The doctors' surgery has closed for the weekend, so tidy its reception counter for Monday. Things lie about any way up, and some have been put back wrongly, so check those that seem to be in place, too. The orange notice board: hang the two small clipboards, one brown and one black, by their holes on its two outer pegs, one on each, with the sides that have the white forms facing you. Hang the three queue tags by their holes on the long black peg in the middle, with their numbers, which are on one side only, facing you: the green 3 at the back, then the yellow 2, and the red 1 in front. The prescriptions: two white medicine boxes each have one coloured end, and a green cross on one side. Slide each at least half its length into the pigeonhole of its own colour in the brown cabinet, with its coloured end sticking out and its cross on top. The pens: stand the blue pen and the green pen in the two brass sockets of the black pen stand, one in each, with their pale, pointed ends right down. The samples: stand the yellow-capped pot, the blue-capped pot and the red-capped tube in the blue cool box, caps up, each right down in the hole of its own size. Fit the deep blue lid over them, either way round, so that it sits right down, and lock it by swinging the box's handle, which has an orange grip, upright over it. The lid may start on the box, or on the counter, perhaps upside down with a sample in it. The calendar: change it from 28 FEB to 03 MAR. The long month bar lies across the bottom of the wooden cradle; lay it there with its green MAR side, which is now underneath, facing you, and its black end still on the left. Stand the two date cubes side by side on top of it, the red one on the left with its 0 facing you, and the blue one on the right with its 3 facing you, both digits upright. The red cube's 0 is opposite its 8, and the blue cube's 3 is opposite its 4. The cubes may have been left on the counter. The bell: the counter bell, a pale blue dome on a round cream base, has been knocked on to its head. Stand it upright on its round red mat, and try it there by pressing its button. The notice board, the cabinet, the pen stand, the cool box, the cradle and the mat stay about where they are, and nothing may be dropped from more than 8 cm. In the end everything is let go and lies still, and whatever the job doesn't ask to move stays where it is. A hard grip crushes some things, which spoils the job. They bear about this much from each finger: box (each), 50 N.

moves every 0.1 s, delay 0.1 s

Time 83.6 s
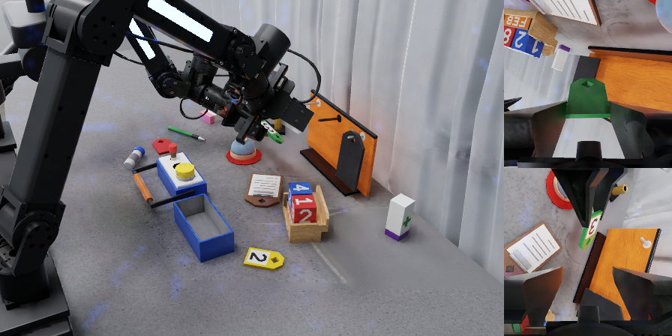C532 R508611475527577558551437559059 L507623492584527453539531587044

L505490490511509483490
L504490490512509483490
L503491490512509483490
L501492490512509483490
L500493489512508483490
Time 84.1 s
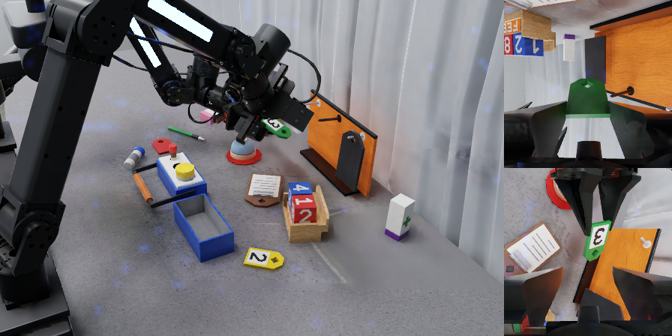C532 R508611475527577558551437559059 L509619489583514446554501584044

L500494489512508483490
L499494489512508483490
L498495490512508483490
L498495490512507483490
L497496489511507483490
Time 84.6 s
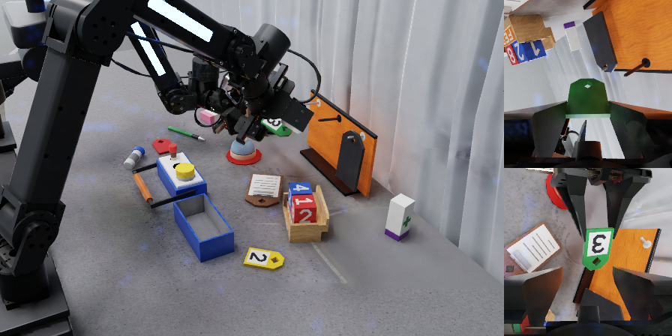C532 R508611475527577558551437559059 L509617486579503439559470575044

L496497489511507483490
L497499492507505489490
L496499493507504490490
L496499492508504488490
L496500492508504489490
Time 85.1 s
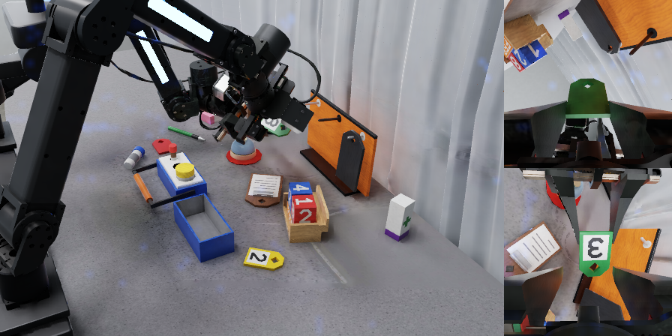C532 R508611475527577558551437559059 L508615483574495433555446564044

L497501493506504492490
L498500495503502497490
L499502497
L499502497
L500501498
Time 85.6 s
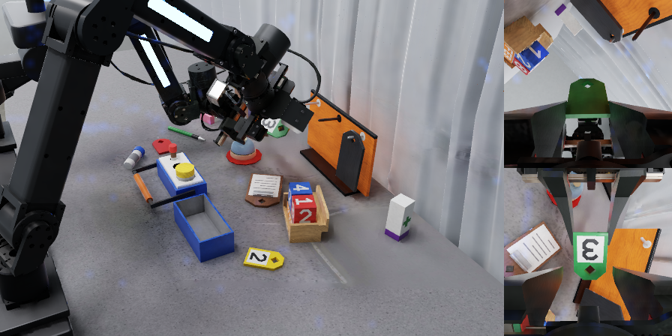C532 R508611475527577558551437559059 L507615481571493430550435557044

L500501498
L500501498
hold
hold
hold
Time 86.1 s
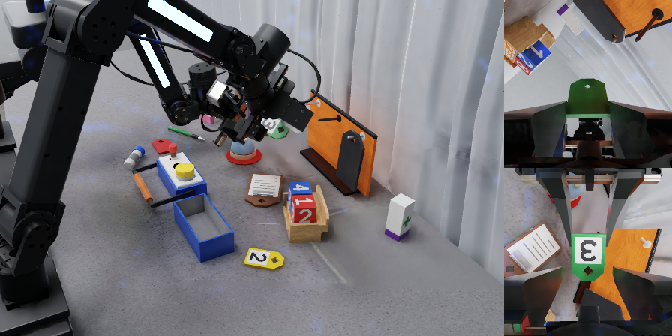C532 R508611475527577558551437559059 L507615480571494429552436557044

hold
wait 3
R502502502501500500500
R504504503503499499500
R503505505
R502506505
